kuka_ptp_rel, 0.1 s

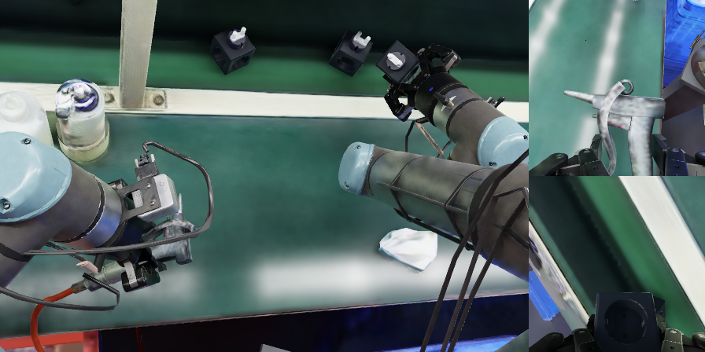R joints -86 -112 -131 24 104 -69, 603 -330 115, 73 30 -62, -69 30 -66, 59. L joints -114 -50 -151 -53 70 -148, 148 -6 136, 11 -42 -90, -86 -50 13, 55. Camera -5 0 862, 38 -16 -91, 23 -94 27

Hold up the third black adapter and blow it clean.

R: PTP_REL {A1 -0.04, A2 0.10, A3 0.09, A4 -0.31, A5 0.10, A6 -1.93}
R: GRIP(18.7)
L: GRIP(14.0)
